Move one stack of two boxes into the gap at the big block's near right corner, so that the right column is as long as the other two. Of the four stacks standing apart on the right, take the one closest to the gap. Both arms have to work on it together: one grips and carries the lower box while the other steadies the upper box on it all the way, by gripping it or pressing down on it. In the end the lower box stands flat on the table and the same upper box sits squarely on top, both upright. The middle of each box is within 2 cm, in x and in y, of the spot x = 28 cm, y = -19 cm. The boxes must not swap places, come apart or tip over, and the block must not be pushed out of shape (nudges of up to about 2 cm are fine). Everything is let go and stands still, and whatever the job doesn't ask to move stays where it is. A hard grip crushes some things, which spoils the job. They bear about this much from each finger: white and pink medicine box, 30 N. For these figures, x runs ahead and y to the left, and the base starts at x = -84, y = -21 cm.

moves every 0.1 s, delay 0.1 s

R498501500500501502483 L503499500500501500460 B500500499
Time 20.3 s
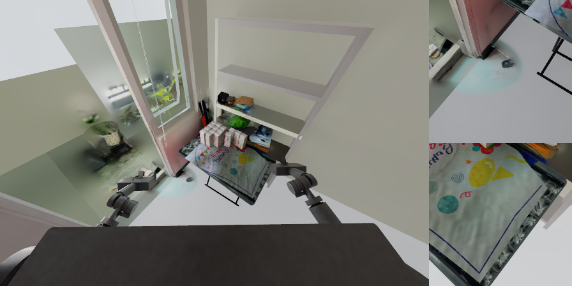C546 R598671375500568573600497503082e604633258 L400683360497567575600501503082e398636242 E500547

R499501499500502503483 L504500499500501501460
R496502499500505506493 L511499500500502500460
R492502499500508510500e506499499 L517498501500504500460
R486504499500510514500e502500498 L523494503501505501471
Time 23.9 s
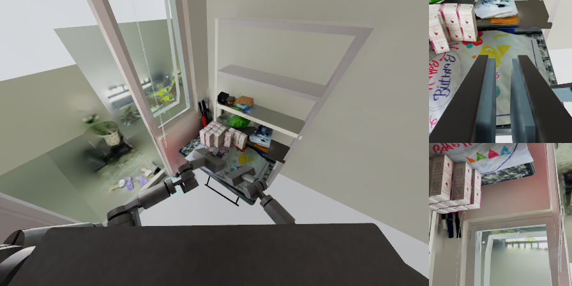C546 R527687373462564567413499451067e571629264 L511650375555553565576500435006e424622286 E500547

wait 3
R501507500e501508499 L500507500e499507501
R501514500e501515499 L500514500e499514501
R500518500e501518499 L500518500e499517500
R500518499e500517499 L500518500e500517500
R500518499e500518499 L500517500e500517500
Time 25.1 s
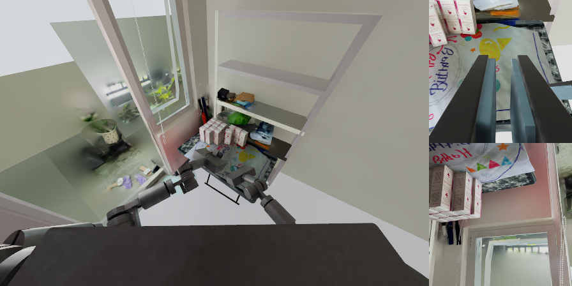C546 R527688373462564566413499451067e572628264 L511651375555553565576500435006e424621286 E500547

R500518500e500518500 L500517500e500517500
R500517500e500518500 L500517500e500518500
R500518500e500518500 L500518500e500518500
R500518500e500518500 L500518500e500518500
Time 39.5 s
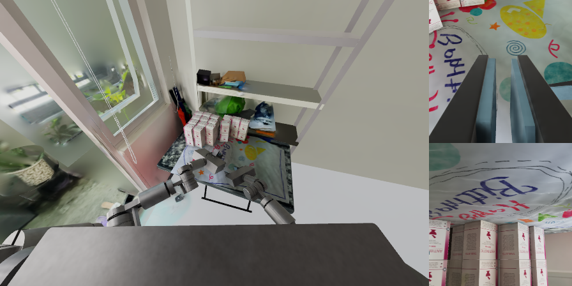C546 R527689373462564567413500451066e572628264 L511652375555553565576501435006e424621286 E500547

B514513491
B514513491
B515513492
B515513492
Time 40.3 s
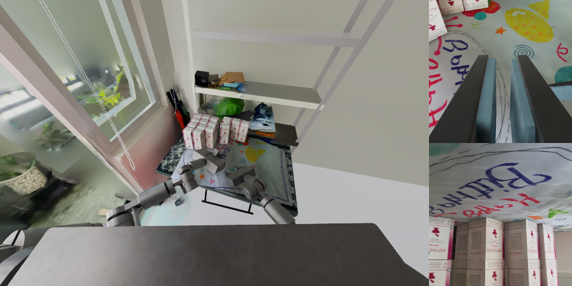C546 R527689373462564567413500451066e572628264 L511652375555553565576501435006e424621286 E500547

B514513491
B514513492
B515513492
B515513492
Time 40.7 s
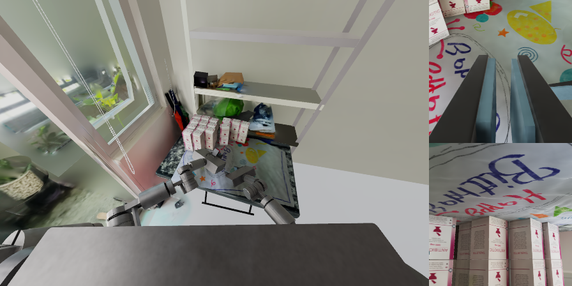C546 R527689373462564567413500451066e572628264 L511652375555553565576501435006e424621286 E500547

B515513491
B514514491
B514514491
B514513491
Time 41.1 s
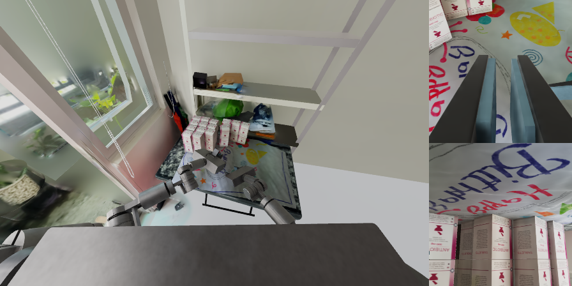C546 R527689373462564567413500451066e572628265 L511652375555553565576501435006e424621286 E500547

B514513491
B515513492
B515513492
B515513491
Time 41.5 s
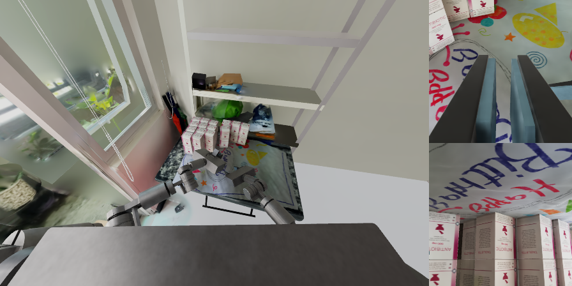C546 R527689373462564567413500451066e572628264 L511652375555553565576501435006e424621286 E500547

B515513491
B514513491
B514513492
B514514492
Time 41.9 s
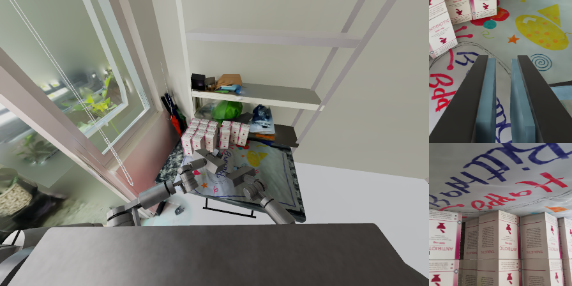C546 R527689373462564567413500451066e572628265 L511652375555553565576501435006e424621286 E500547

B514514492
B514514491
B515513491
B515513491
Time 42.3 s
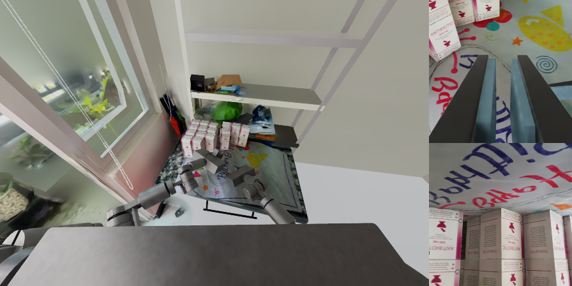C546 R527689373462564567413500451066e572628265 L511652375555553565576501435006e424621286 E500547

B515513491
B514513491
B514513491
B514513492
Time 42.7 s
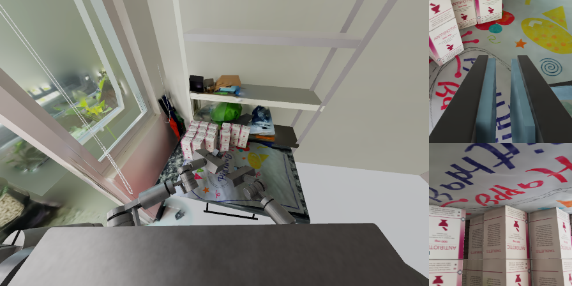C546 R527689373462564567413500451066e572628265 L511652375555553565576501435006e424621286 E500547

B514513492
B514514492
B515514491
B515514491
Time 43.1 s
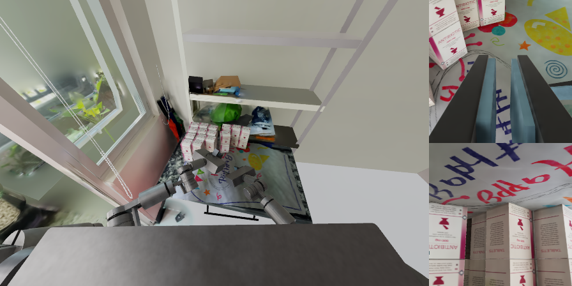C546 R527689373462564567413500451066e572628265 L511652375555553565576501435006e424621286 E500547

B515513491
B514513491
B514513491
B514513492
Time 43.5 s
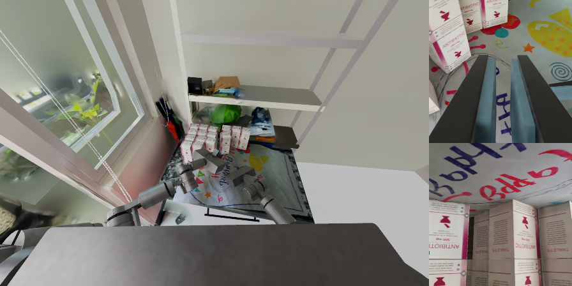C546 R527689373462564567413500451066e572628265 L511652375555553565576501435006e424621286 E500547

B514513492
B514513492
B514513491
B514513491
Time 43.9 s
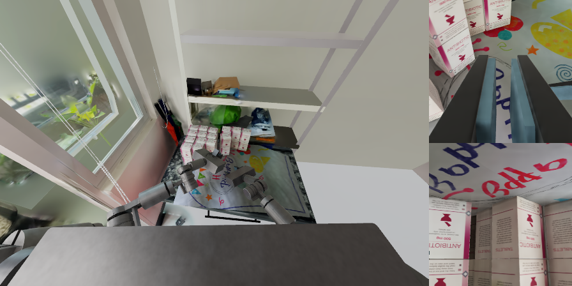C546 R527689373462564567413500451066e572628264 L511652375555553565576501435006e424621286 E500547

B514514491
B515514491
B515514492
B515513492
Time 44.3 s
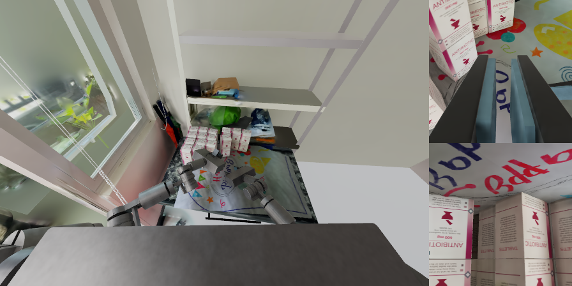C546 R527689373462564567413500451066e572628264 L511652375555553565576501435006e424621286 E500547

B514513491
B514513491
B514513491
B514513491
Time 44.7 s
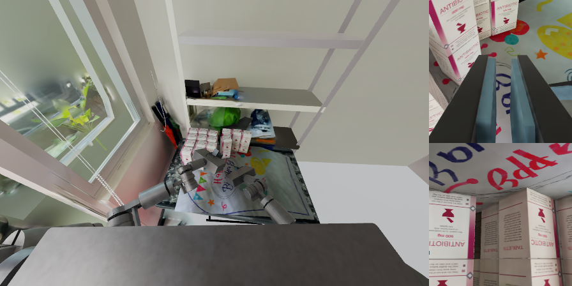C546 R527689373462564567413500451066e572628265 L511652375555553565576501435006e424621286 E500547

B514514492
B514514492
B514514491
B514513491
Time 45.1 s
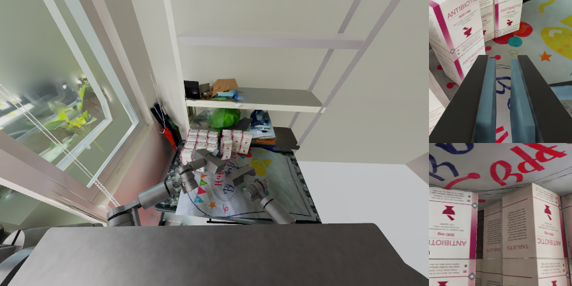C546 R527689373462564567413500451066e572628264 L511652375555553565576501435006e424621286 E500547

B515513491
B514513491
B514513492
B514514492
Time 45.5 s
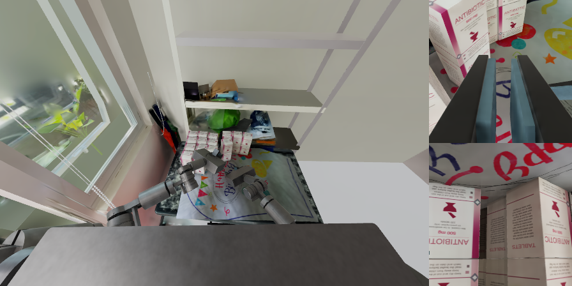C546 R527689373462564567413500451066e572628265 L511652375555553565576501435006e424621286 E500547

B514514492
B514514491
B515513491
B515513491
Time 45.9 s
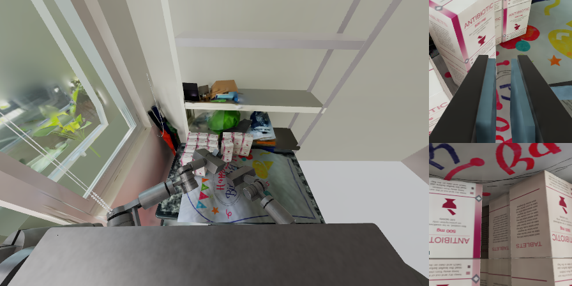C546 R527689373462564567413500451066e572628265 L511652375555553565576501435006e424621286 E500547

B515513491
B514513492
B510510494
B506507496
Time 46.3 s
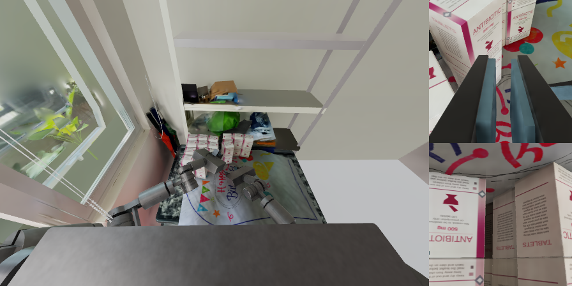C546 R527689373462564567413500451066e572628264 L511652375555553565576501435006e424621286 E500547

hold
hold
hold
hold
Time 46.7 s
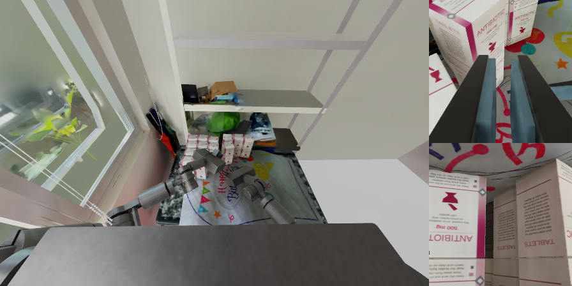C546 R527689373462564567413500451066e572628265 L511652375555553565576501435006e424621287 E500547

hold
B506500500
B510499500
B515498499
B518496499
B519496500
B519496500
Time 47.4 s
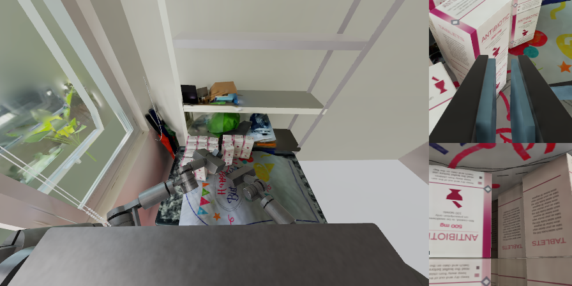C546 R527689373462564567413500451066e572628264 L511652375555553565576501435006e424621286 E500547

B519496500
B519496499
B519496500
B519496500
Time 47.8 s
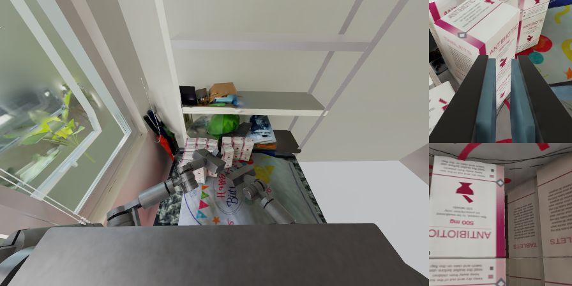C546 R527689373462564567413500451066e572628264 L511652375555553565576501435006e424621286 E500547

B519495499
B519495499
B519495500
B519496500
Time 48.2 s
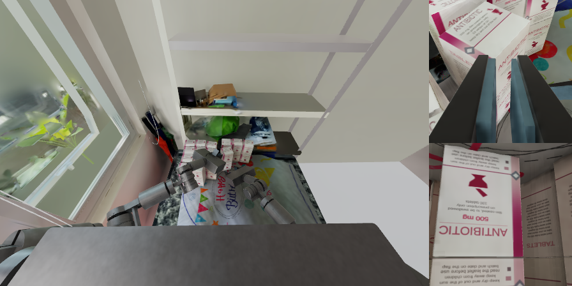C546 R527689373462564567413500451066e572628264 L511652375555553565576501435006e424621286 E500547

B514497500
B509499500
hold
hold
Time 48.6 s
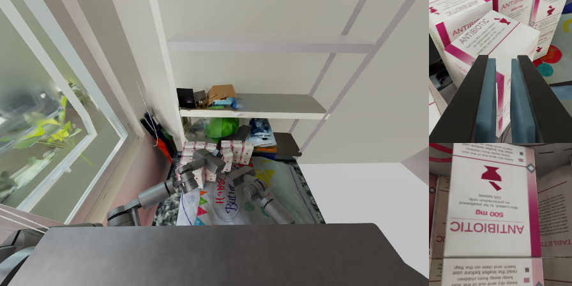C546 R527689373462564567413500451066e572628264 L511652375555553565576501435006e424621286 E500547

hold
hold
R499501502500500500515 L502501502
R498502503500500500515 L503501503
R497504507500501500506 L506501506
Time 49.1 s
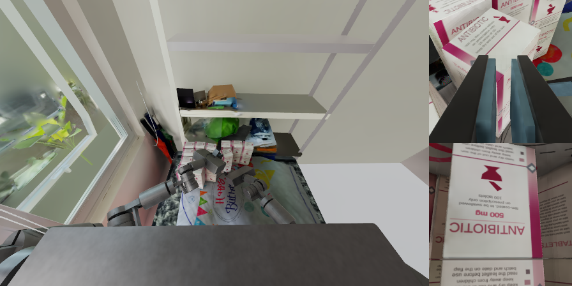C546 R527689373462564567413500450081e572628266 L511652376555553565576501435006e425620287 E500547

R496505509500502500500e503497512 L508502509500501499500
R494505512501502501500e503495516 L510501511
R494506514 L511502512
R493505514 L512502513
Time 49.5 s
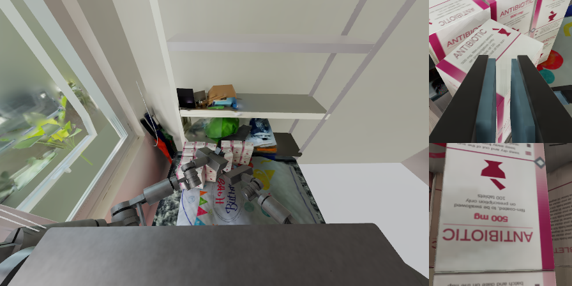C546 R525691377463563568412500453081e572626271 L515653379556553564576500435006e428617289 E500547

R492502515 L512503513e512483515
R492501514 L510506511e510483514
R494502513 L508507510
R497502511 L506507507
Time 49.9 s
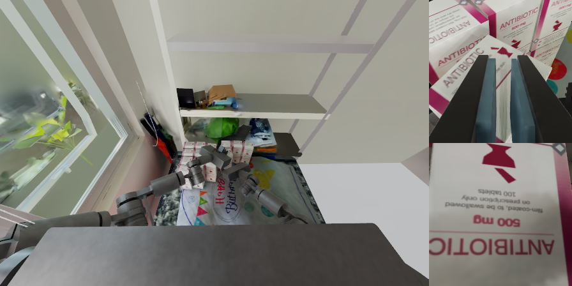C546 R523693383463563568411499454081e570621279 L519655385556553564576500435006e433611294 E500547

R498500509 L504506505
R499500506 L502504503
R500501503 L500503502
hold
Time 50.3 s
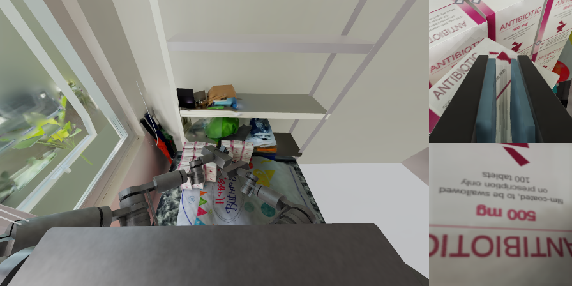C546 R522693387464563568412499453081e570617285 L521657387556553565576500435006e435607297 E500547

hold
R501501500500501500495
R501501501500501500495
R501500501500500500495
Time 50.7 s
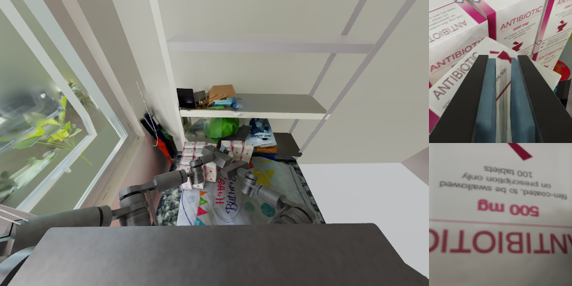C546 R522693387464563568412500453078e570617285 L521657387555553565576500435006e435606297 E500547

R500500500500500500495
R500501500500500500495
R500501500500500500495
R500500500500500500495
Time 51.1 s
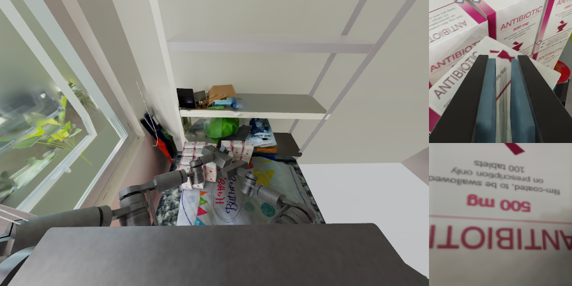C546 R521692387463563568412500453073e570617286 L521657387555553565576500435006e435606297 E500547

R500501500500500500495
R500501500500500500495
R500500500500500500507
hold
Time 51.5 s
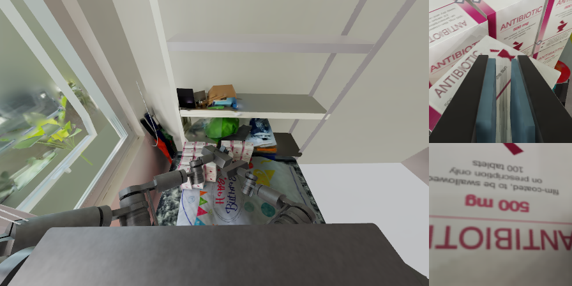C546 R521692387463563568412500453072e570617286 L521657387555553565576500435006e435606297 E500547

hold
L500502500
L500502500
hold
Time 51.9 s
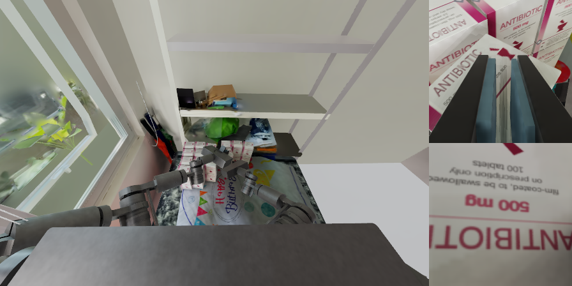C546 R521692387464563568412500453072e570617286 L521658387555553565576500435006e435606297 E500547

hold
L500506500
L500508500
L500504500
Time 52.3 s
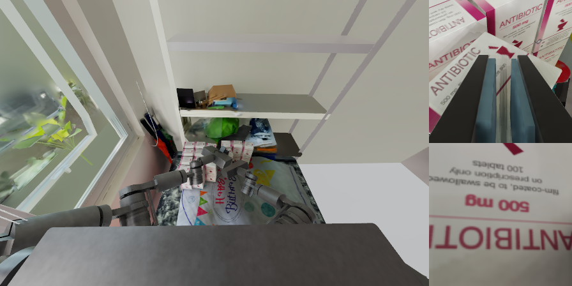C546 R521692387464563568412500453072e570617286 L521658387556552565576500435006e436606298 E500547

hold
hold
hold
hold
hold
